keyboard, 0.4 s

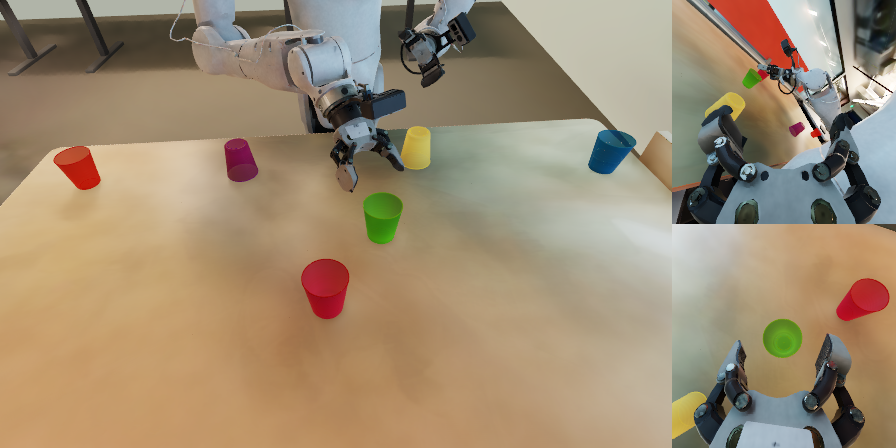R 63 422 538, 43 58 -70, -85 0 -52, 103. L 184 356 915, -31 -14 -94, -58 -76 31, 119. Camera 552, -2 70 71, 100 3 0

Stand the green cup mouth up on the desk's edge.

R> d7 f33 s9 x5
